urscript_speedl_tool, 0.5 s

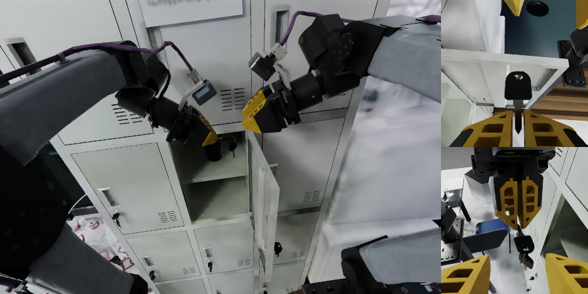R 38 176 359, -92 39 8, 9 0 100, 38. L -40 218 369, 80 60 3, 13 -11 -99, 4. Camera 727, -6 56 83, 100 10 0

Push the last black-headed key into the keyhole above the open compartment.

speedl(in_tool([0.000, 0.000, 0.000, 0.00, 0.00, 0.00]), a=5) # right
rq_move(150) # right
speedl(in_tool([-0.001, -0.001, -0.002, -0.01, 0.01, -0.01]), a=5) # left
rq_move(255) # left
